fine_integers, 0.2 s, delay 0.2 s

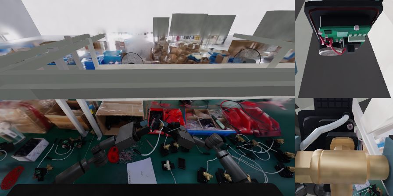R 397 -90 385, 18 89 42, 91 1 -41, 53. L 386 3 403, 26 -91 32, 89 10 -44, 73. Base. Camera 71 -2 837, 78 0 -62, 0 -100 0
39739,-8998,38535,-10953,-5369,-11532,5292,38585,274,40306,5522,12870,-15186,7330,0,0,0

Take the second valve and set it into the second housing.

39799,-10408,39914,-10962,-5348,-11523,3994,38528,1712,41801,5520,12872,-15189,7384,0,0,-1
